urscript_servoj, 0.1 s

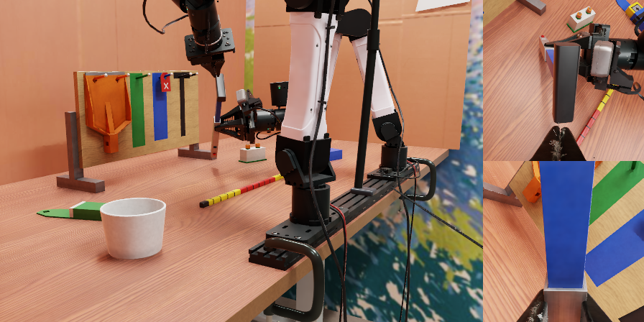R joints 20 107 29 74 -16 -45, 402 -62 134, 81 58 -8, 47 -55 69, 22. L joints -16 85 83 -55 34 27, 324 61 271, 29 -66 -69, -82 -54 17, 0. Camera -320 965 277, 53 -83 -19, -84 -54 0
servoj([0.3519, 1.8699, 0.5066, 1.2878, -0.2800, -0.7938]) # right
rq_move(197) # right
servoj([-0.2772, 1.4769, 1.4515, -0.9633, 0.5891, 0.4629]) # left
rq_move(255) # left

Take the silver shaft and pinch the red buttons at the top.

servoj([0.3410, 1.8742, 0.4764, 1.2936, -0.2815, -0.8040]) # right
rq_move(255) # right
servoj([-0.3278, 1.5426, 1.5126, -1.0136, 0.6302, 0.4874]) # left
